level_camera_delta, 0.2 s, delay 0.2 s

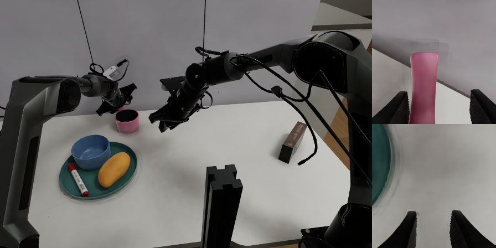R -57 437 561, -43 87 25, 76 20 62, 26. L -248 498 779, -4 71 70, 77 -42 47, 46. Camera 563, 0 61 79, 100 0 0

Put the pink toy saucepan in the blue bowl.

R500500500500500500501 L493507498498499501454
